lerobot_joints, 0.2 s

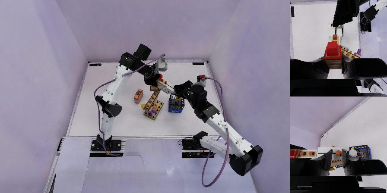R joints 29 49 45 -13 16 50, 295 -168 264, 94 20 -29, -5 -73 -68, 35. L joints -37 122 152 -87 39 43, 298 -30 313, -5 -76 -65, -100 5 2, 31. Camera -178 27 953, 51 1 -86, 0 -100 -2
{"right_j1.pos": 28.7, "right_j2.pos": 49.3, "right_j3.pos": 45.0, "right_j4.pos": -12.6, "right_j5.pos": 15.9, "right_j6.pos": 50.5, "right_grip.pos": 42, "left_j1.pos": -37.1, "left_j2.pos": 122.2, "left_j3.pos": 151.8, "left_j4.pos": -86.9, "left_j5.pos": 39.4, "left_j6.pos": 42.9, "left_grip.pos": 38}

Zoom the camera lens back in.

{"right_j1.pos": 28.6, "right_j2.pos": 49.9, "right_j3.pos": 45.1, "right_j4.pos": -11.3, "right_j5.pos": 16.2, "right_j6.pos": 49.4, "right_grip.pos": 41, "left_j1.pos": -37.5, "left_j2.pos": 124.1, "left_j3.pos": 154.2, "left_j4.pos": -88.9, "left_j5.pos": 38.7, "left_j6.pos": 43.7, "left_grip.pos": 0}
